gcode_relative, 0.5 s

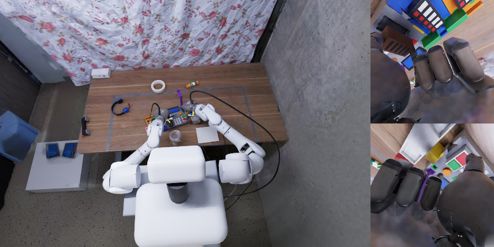R 529 -51 82, 3 2 -100, -97 -24 -4, 56, tips -51 -122 239, -51 -190 243, -20 -140 138, -1 -142 133, 16 -149 128. L 493 72 70, 0 -1 -100, 95 31 -1, 48, tips -89 134 214, -90 197 219, -43 152 124, -25 150 119, -8 162 112. Camera -192 -21 1305, 47 -1 -88, -6 -100 -1

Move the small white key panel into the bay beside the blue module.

T1 G91 G1 X-3.7 Y9.4 Z-4.2 A-0.5 B-0.6 C0.2 S58.7
T2 G91 G1 X0.0 Y0.0 Z0.0 A0.0 B0.0 C0.0 S0.0
